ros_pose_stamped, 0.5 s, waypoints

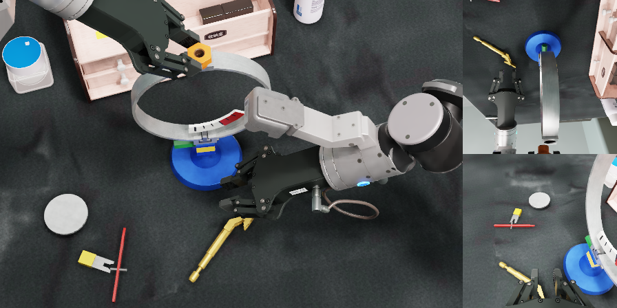R 429 16 76, 15 79 -59, 97 -23 -5, 22. L 511 43 264, -7 -65 -75, 99 -10 0, 26. Camera 95 78 860, 44 -8 -89, -19 -98 0
right_pose: {position: {x: 0.4293, y: 0.0162, z: 0.0761}, orientation: {x: -0.707, y: -0.545, z: -0.338, w: 0.297}}
right_gripper: {position: 0.0216}
left_pose: {position: {x: 0.5112, y: 0.0431, z: 0.2638}, orientation: {x: 0.695, y: 0.628, z: -0.262, w: 0.234}}
left_gripper: {position: 0.0264}

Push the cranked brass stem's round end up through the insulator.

right_pose: {position: {x: 0.4195, y: 0.0221, z: 0.0673}, orientation: {x: -0.584, y: -0.760, z: -0.205, w: 0.196}}
right_gripper: {position: 0.0209}
left_pose: {position: {x: 0.5113, y: 0.0431, z: 0.2638}, orientation: {x: 0.695, y: 0.628, z: -0.262, w: 0.233}}
left_gripper: {position: 0.0000}
